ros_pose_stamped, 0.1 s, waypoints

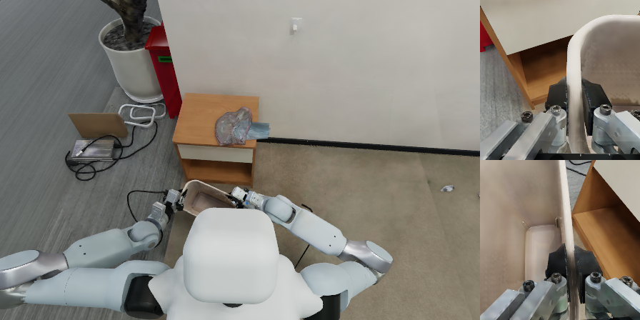R 434 51 387, 46 67 -58, 88 -40 25, 7. L 446 237 402, 84 -29 -45, -37 -92 -9, 11. Camera -99 -17 1483, 55 1 -84, 3 -100 0
right_pose: {position: {x: 0.4341, y: 0.0509, z: 0.3874}, orientation: {x: -0.716, y: -0.528, z: -0.433, w: 0.148}}
right_gripper: {position: 0.0066}
left_pose: {position: {x: 0.4464, y: 0.2370, z: 0.4016}, orientation: {x: 0.831, y: -0.185, z: 0.521, w: 0.059}}
left_gripper: {position: 0.0110}

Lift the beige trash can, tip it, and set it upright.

right_pose: {position: {x: 0.4474, y: 0.0843, z: 0.3780}, orientation: {x: -0.730, y: -0.535, z: -0.394, w: 0.161}}
right_gripper: {position: 0.0000}
left_pose: {position: {x: 0.4605, y: 0.2726, z: 0.3848}, orientation: {x: 0.872, y: -0.174, z: 0.451, w: 0.077}}
left_gripper: {position: 0.0000}
